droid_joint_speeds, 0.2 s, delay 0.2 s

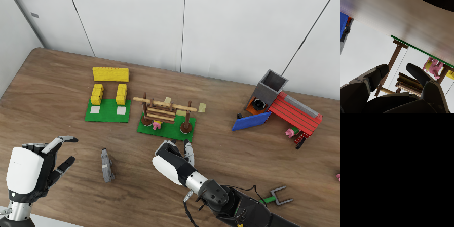R joints -39 -30 72 -9 -132 -10 11, 457 -9 47, 98 -6 -18, -2 90 -44, 28, tips -8 131 178, -6 180 173, -12 129 110, -34 125 105, -51 127 109. L joints 24 21 4 -42 55 4 2, 327 247 165, 64 -48 -60, 64 -11 76, 45, tips 55 123 171, 51 189 164, 41 132 105, 62 129 97, 78 128 96. Camera 169 -42 764, 46 10 -88, 22 -98 0

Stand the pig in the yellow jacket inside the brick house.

[-0.15, 0.17, 0.12, 0.10, 0.16, -0.03, 0.06, 0.64, 0.000, 0.000, 0.000, 0.000, 0.000, 0.000, 0.000, 0.000, 0.000, 0.000, 0.000, 0.000, 0.000, 0.000, 0.000, 0.00, 0.00, 0.00, 0.00, 0.00, 0.00, 0.00, 0.51, 0.000, 0.000, 0.000, 0.000, 0.000, 0.000, 0.000, 0.000, 0.000, 0.000, 0.000, 0.000, 0.000, 0.000, 0.000]
